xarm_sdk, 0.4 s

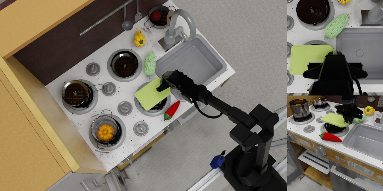R 394 26 57, 39 0 -92, -1 -100 0, 10. Camera 198 284 1070, 19 -16 -97, -62 -79 1
arm.set_servo_cartesian([394.2, 25.5, 57.1, -179.9, -23.2, -0.7])
arm.set_gripper_position(156)

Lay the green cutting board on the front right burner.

arm.set_servo_cartesian([395.3, 37.8, 47.3, -179.9, -23.0, 0.0])
arm.set_gripper_position(0)
